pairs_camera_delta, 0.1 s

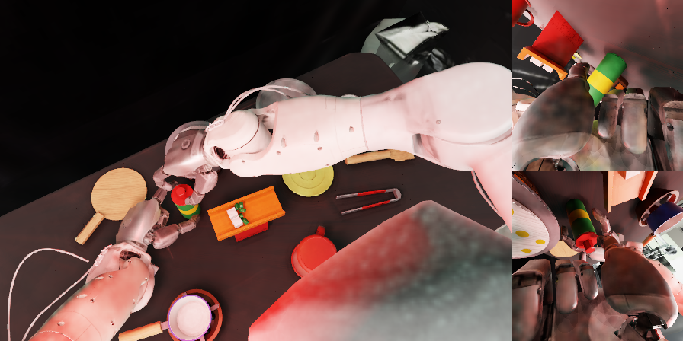R -156 46 739, -22 62 75, 83 53 -20, 39, tips -47 -73 200, -42 -118 199, -23 -78 100, -3 -80 92, 15 -86 82. L -158 82 809, 65 -12 75, -53 -78 33, 68, tips -52 64 198, -52 144 198, -19 78 98, 1 79 92, 19 85 82. Camera 817, 0 -40 -92

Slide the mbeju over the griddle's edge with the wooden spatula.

R: position x=+3 y=-11 z=-22 rotation rx=+0.0 ry=+0.0 rz=+0.2 grip=+1 thumb thumb_x=+0 thumb_y=+0 thumb_z=+0 index index_x=+0 index_y=+0 index_z=+0 | L: position x=-18 y=+4 z=-20 rotation rx=-0.1 ry=+0.0 rz=-0.2 grip=-6 thumb thumb_x=+1 thumb_y=+3 thumb_z=+0 index index_x=+1 index_y=-2 index_z=+0
